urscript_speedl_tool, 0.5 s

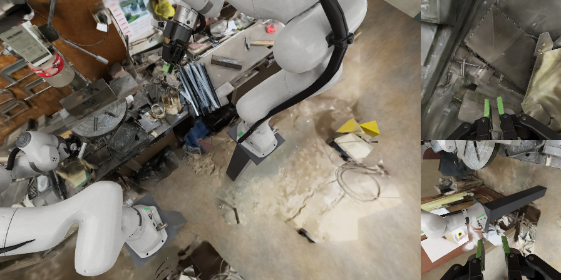R -170 644 542, -42 61 -67, 33 79 52, 30. L -744 1091 356, 5 98 21, -17 21 -96, 12. Camera 1179, 0 94 35, 100 0 0

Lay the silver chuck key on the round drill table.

speedl(in_tool([0.000, 0.000, 0.000, 0.00, 0.00, 0.00]), a=5) # right
rq_move(168) # right
speedl(in_tool([0.050, -0.106, 0.076, -0.17, 0.13, 0.28]), a=5) # left
rq_move(188) # left
